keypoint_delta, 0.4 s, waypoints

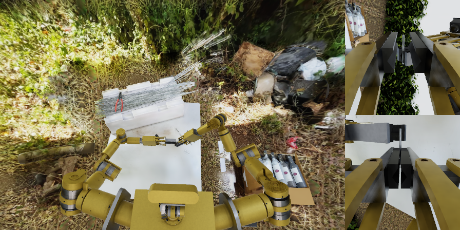R 22 1266 567, -57 82 2, 82 57 -2, 2. L -3 1276 596, 100 0 -3, 0 -100 0, 16. Camera 1462, -1 84 54, 100 1 0

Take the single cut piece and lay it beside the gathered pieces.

R500500500504503500496497500 L511498500500497499500506499
